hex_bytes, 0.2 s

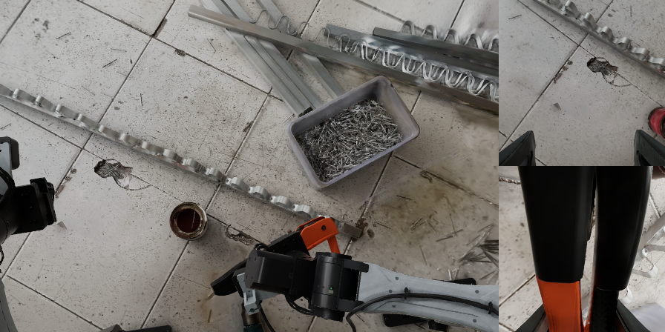R 53 910 32, -25 94 24, -41 -33 85, 37. L -339 739 119, -7 89 45, 99 -1 16, 66. Camera 1049, 0 98 21, 100 0 0

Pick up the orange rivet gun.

83F82283974F8CF6BEFFF80080080080080080056E
